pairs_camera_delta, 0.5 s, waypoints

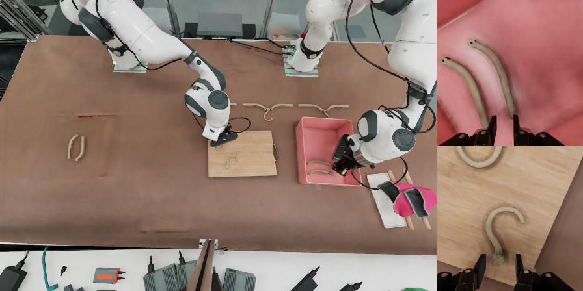R -7 -47 964, -1 30 95, -93 34 -12, 41. L 564 99 905, -1 32 95, 54 -79 27, 25. Camera 932, 0 -32 -95

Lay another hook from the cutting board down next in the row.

R: position x=+4 y=+3 z=+1 rotation rx=-0.6 ry=+0.4 rz=+0.3 grip=-1 | L: position x=+0 y=+0 z=+0 rotation rx=+0.1 ry=-0.1 rz=-0.9 grip=+1
